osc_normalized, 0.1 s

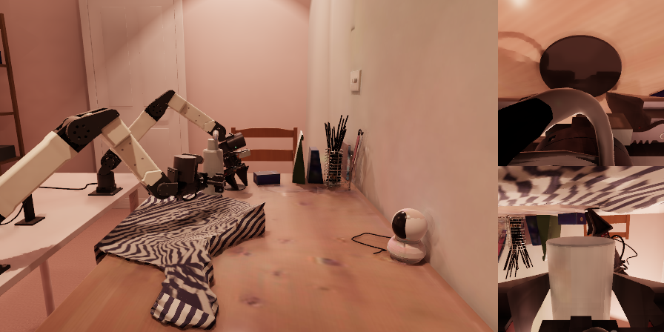R 430 165 108, 37 92 -11, -93 38 1, 70. L 503 417 13, 41 -21 -89, 45 89 0, 70. Camera 596 -908 394, -4 97 -22, 100 4 -1

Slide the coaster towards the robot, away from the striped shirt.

[0.000, 0.000, 0.000, 0.000, 0.000, 0.000, 0.33, -0.055, 0.036, 0.001, 0.006, 0.009, -0.015, -0.61]
